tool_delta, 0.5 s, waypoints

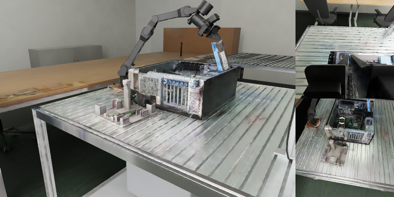R 382 56 1221, 63 58 -51, -62 -3 -79, 1. Camera 373, 0 30 95, 100 0 0

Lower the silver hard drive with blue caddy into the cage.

R450478578491493496499
